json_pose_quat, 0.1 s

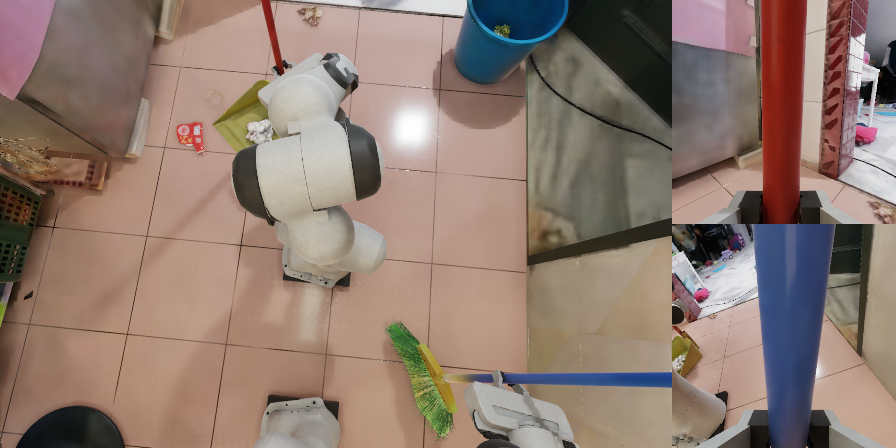R 368 -5 410, -4 77 -64, 94 -19 -29, 19. L -181 715 271, -66 73 -17, 74 67 1, 19. Camera 26 101 1216, -2 21 -98, 100 9 0
{"right": {"position": [0.368, -0.005, 0.410], "rotation": [0.356, -0.738, -0.525, -0.228], "gripper": 0.019}, "left": {"position": [-0.181, 0.715, 0.271], "rotation": [0.588, -0.306, -0.700, -0.264], "gripper": 0.019}}

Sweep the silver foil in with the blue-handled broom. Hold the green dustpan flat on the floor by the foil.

{"right": {"position": [0.394, -0.010, 0.392], "rotation": [0.345, -0.752, -0.513, -0.229], "gripper": 0.000}, "left": {"gripper": 0.000}}
